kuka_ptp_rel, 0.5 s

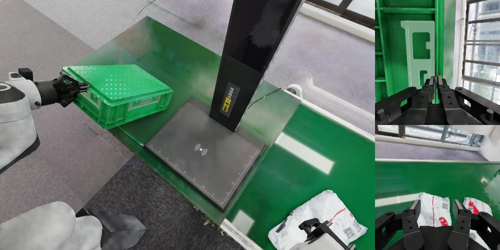R joints 33 -29 -45 -154 -120 147 55, 502 -371 299, 75 -44 -50, -36 -90 26, 52. L joints 65 -30 -19 -156 -85 135 -26, 392 526 324, 82 0 -58, 58 -1 82, 5. Camera 278 -47 878, 36 29 -89, 62 -78 0

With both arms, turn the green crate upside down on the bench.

R: GRIP(51.6)
L: PTP_REL {A1 0.43, A2 8.08, A3 7.70, A4 -5.80, A5 -12.76, A6 -8.60, A7 23.90}
L: GRIP(0.1)
